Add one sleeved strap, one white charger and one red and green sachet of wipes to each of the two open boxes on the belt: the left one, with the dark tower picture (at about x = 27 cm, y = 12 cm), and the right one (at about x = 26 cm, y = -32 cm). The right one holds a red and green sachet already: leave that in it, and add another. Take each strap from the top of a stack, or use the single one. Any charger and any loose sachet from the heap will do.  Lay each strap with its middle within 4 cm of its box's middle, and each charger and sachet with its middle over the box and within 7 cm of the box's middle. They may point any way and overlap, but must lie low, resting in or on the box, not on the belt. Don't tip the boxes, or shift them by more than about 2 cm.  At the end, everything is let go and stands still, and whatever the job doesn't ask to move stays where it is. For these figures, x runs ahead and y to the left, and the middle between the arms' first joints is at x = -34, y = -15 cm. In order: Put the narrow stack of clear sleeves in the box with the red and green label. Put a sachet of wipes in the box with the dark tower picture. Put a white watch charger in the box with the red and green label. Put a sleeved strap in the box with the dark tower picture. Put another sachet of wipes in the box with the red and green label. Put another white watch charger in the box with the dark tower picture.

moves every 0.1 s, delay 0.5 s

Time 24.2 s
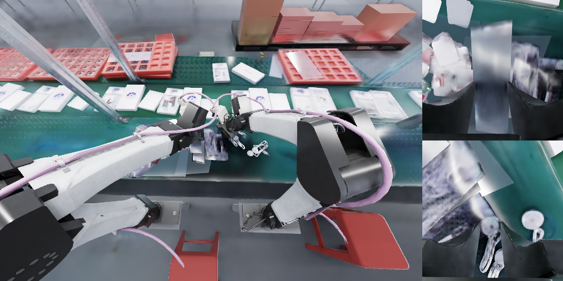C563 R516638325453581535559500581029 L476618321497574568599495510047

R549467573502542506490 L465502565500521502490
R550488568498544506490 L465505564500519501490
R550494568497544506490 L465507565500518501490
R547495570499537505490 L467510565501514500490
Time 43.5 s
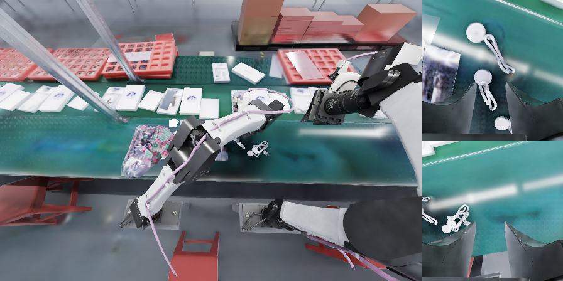C563 R594594314513583554597501475042 L536631323485583554596499529043

L499489502
L499490502
L500492501
L500496500
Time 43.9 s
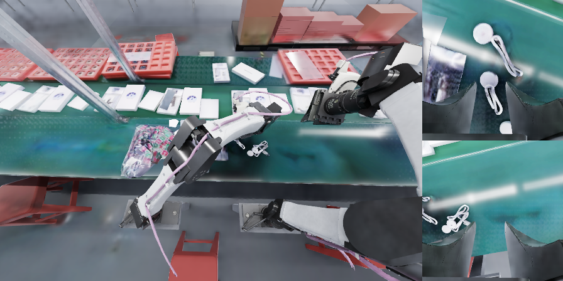C563 R594594314513583554597501475042 L534633322481582554595503530043

hold
hold
hold
L499505498
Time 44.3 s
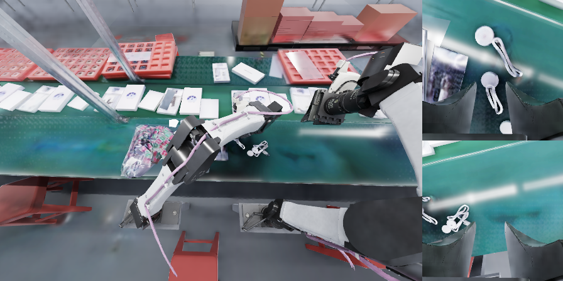C563 R594594314513583554597501475042 L534630323481581555595502530043

L498509497
L498518497
L499524498500501500500
L499524498
L498520498
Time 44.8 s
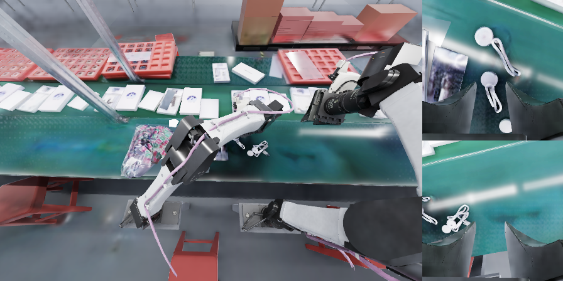C563 R594594314513583554597501475042 L534630323481581555595501530043

L499514499
L499511499
L500509499
L500509499
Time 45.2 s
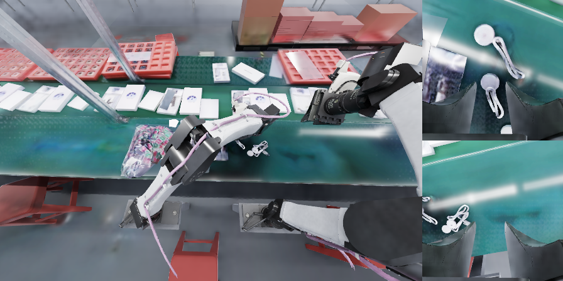C563 R594594314513583554597501475042 L533635322482581556595501530043

L499509500
L499509500
L499509499
L500509499
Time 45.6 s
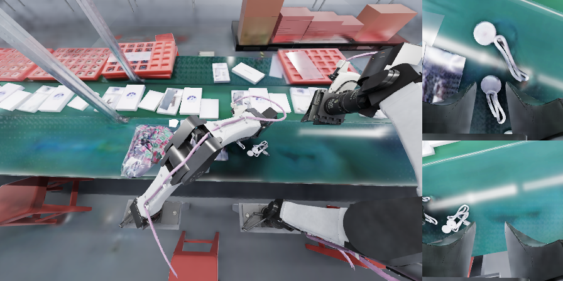C563 R594594314513583554597501475042 L533637322482581556595501530043

L499508499
L499507499
L499507499
L499507499
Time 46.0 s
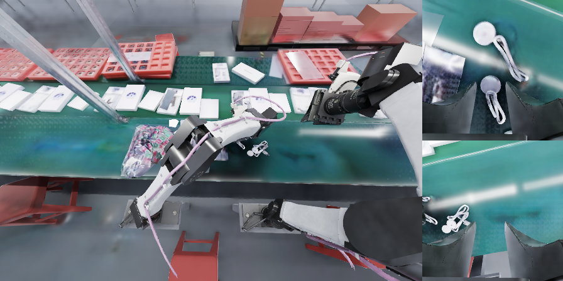C563 R594594314513583554597501475042 L533638322482581556595500530043

L499506499
L499506499
L499506499
L499506499
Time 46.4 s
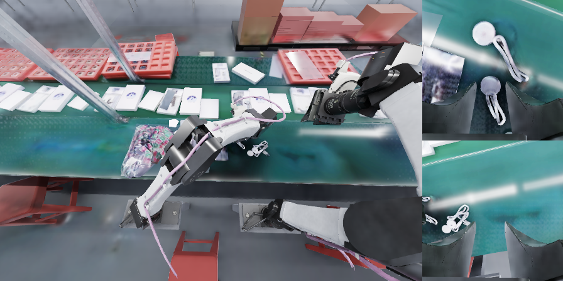C563 R594594314513583554597501475042 L533638322482581556596500529043

L499505499
L499505499
L500504499
L500502499
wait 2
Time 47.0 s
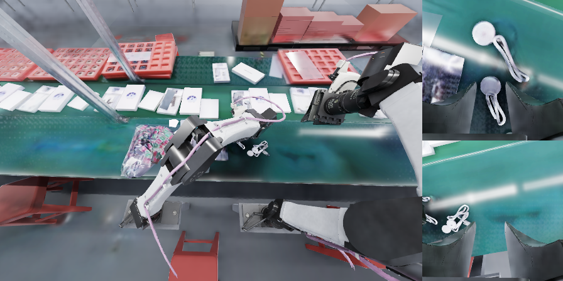C563 R594594314513583554597501475042 L533639322482581556596501529043

L500501500500500500475
L500501500500500500475
L500501500500500500485
L500501499500500500490
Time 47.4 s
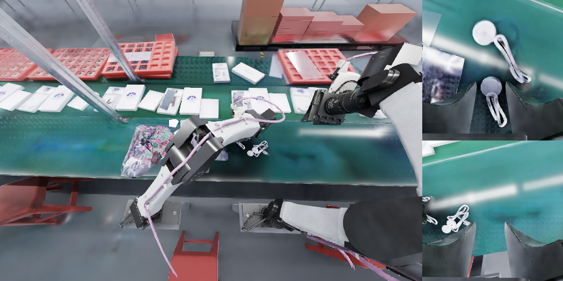C563 R594594314513583554597501475042 L533639322482581556596501529043

L499501499500500500490
L499501499500500500490
hold
hold
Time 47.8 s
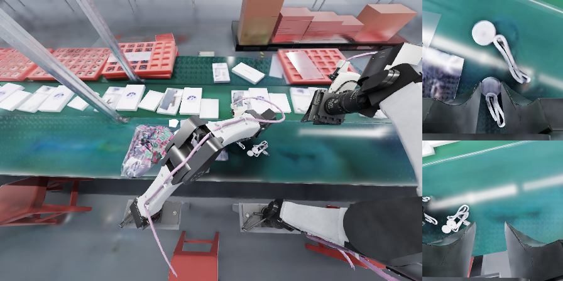C563 R594594314513583554597501475042 L533639322482581556596501529029

hold
hold
hold
hold
hold
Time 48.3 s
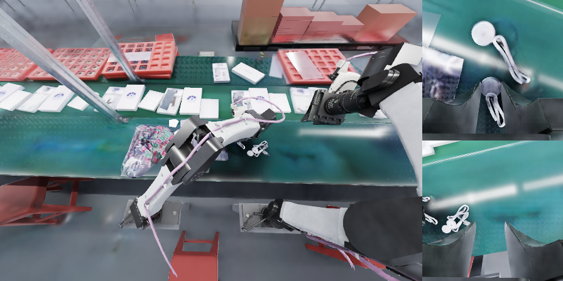C563 R594594314513583554597501475042 L533639322482581556596501529029

hold
L501490500501500498490
L503479501502500496490
L504471502503500495490
L505464503504500493490
L495451509504501493490
L484438515504502494490
L465433528505507494490
L446436540505511495490
L433448544504516498490
L429459542502521501490
L432468538501525503490
L435472537501529503490
L438473538502530503490
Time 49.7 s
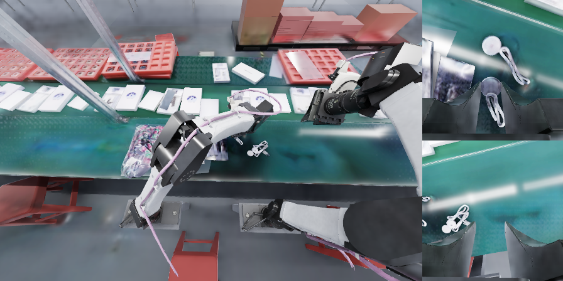C563 R594594314513583554597501475042 L526630327486580558596498527029

L439473539503531502490
L442474541504531501490
L443475543504530500490
L446477549506528500490
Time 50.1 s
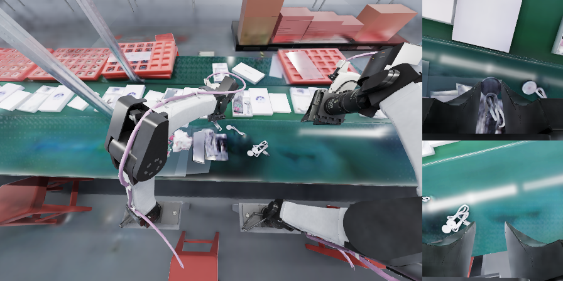C563 R594594314513583554597501475042 L501624344493580560599498514029

L448482554506526499490
L451493552504520499490
L453497553504515498490
L465499550504511498490
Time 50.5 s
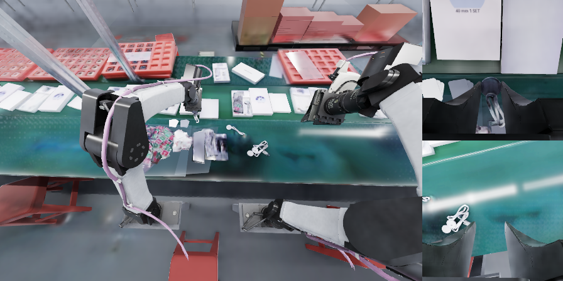C563 R594594314513583554597501475042 L476624357503581558600501493029

L474500546505509497490
L488501535505508497490
L498502526504506497490
L503500516503505497490
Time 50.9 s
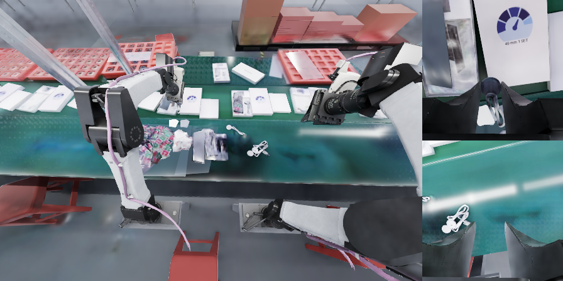C563 R594594314513583554597501475042 L452626376512582556597502476029

L504497511503504497490
L504493508503503497490
L504490507503502497490
L504490507503502497490
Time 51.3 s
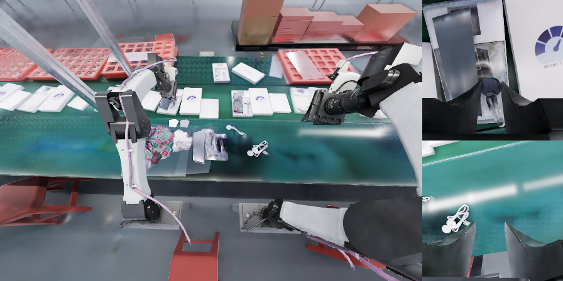C563 R594594314513583554597501475042 L444634386515583554596502472029

L504489507503502497490
L504489507503502497514
L504489507503502497514
L504489507504502497511
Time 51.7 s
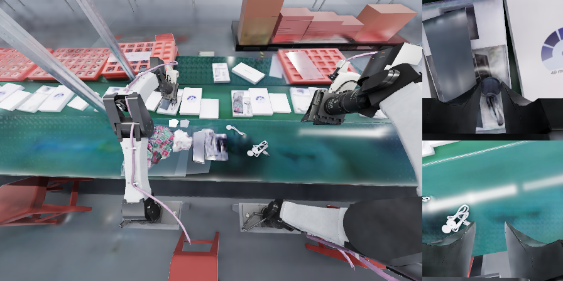C563 R594594314513583554597501475042 L444637387515583553595501470029

L504490505503502497500
L503490505503502497500
L502491505503501498500
L500492504
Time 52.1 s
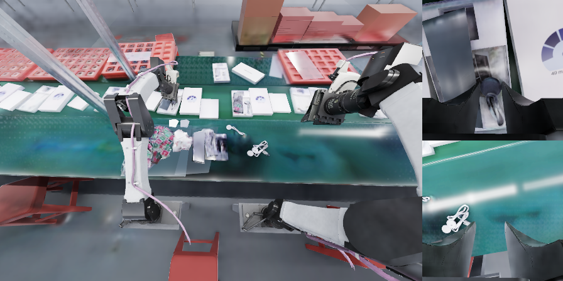C563 R594594314513583554597501475042 L444637387516583553595501470036

L498495502
L498496502
L498496502
L499496501
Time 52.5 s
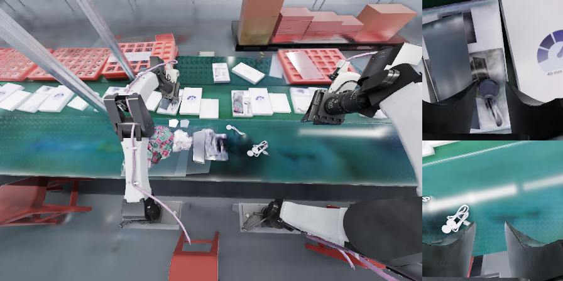C563 R594594314513583554597501475042 L445636388518582554595499469042

L499496501
L499497500
L500497500
L500497500
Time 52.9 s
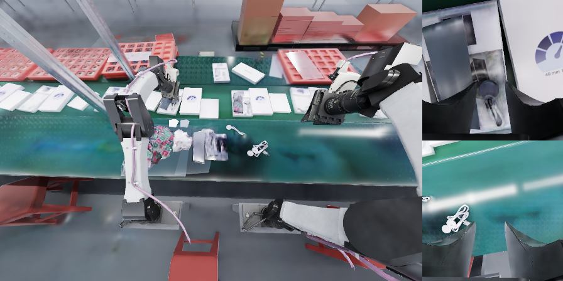C563 R594594314513583554597501475042 L445635388519582554595499469042

L499497500
L499497500
L499497500
L500497500
L500497500
L500497500
L499497500
L500497500
L500497500
L499498500
L500498500
L500498500
L500498500
L500498500
L500498500
L500498500
L500485501502500500500
L500472503505500500500
L500465504506500500500
L500462505507500501500
L500457499505500500500
L500452494502500500500
L501447475501500500500
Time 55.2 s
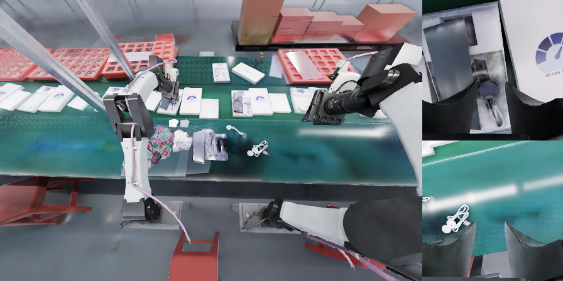C563 R594594314513583554597501475042 L445635388519582555595499469042

L500444461502500500500
L500457443499500500500
L500472438
L499494443496500500500
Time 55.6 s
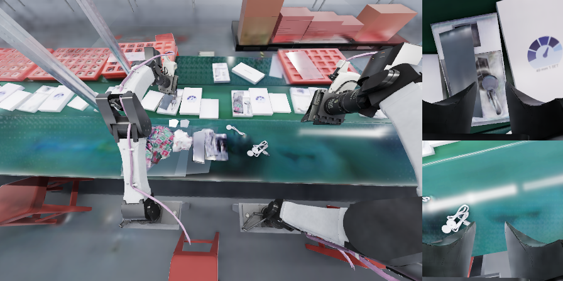C563 R594594314513583554597501475042 L445624387519581556595499469042

L498508449494500500500
L498513466495500500500
L498513476496500500500
L498510488
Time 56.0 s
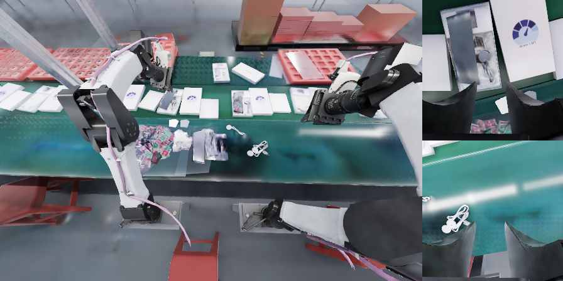C563 R594594314513583554597501475042 L446605371519579559595501469042

L499508493
L499507497
L499508497
L499507497
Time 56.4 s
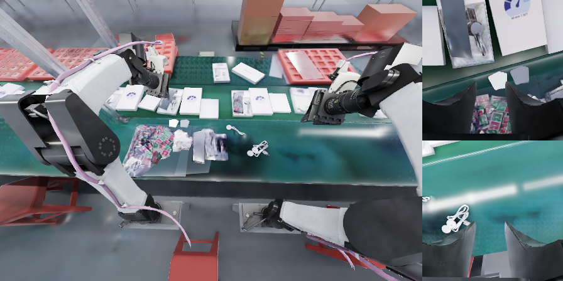C563 R594594314513583554597501475042 L445605358519581556595499469042

L499507497
L499506497
L499504498
L499502499
hold
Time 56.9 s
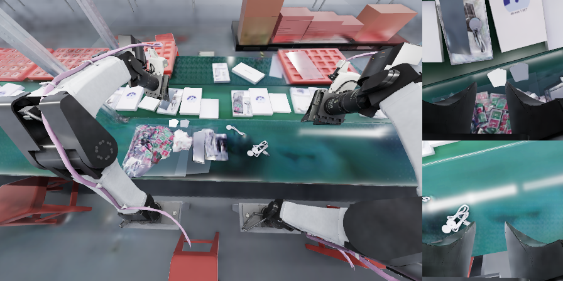C563 R594594314513583554597501475042 L445605357519581556595499469042

hold
hold
hold
hold
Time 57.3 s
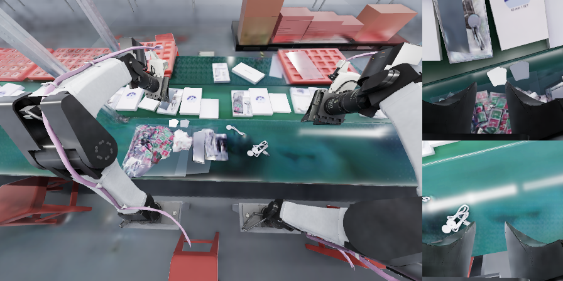C563 R594594314513583554597501475042 L445606356519582555595499469042

hold
hold
hold
hold
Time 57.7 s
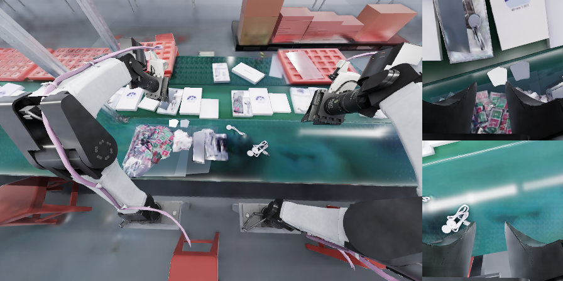C563 R594594314513583554597501475042 L444606356518582555595499469042

hold
hold
hold
hold
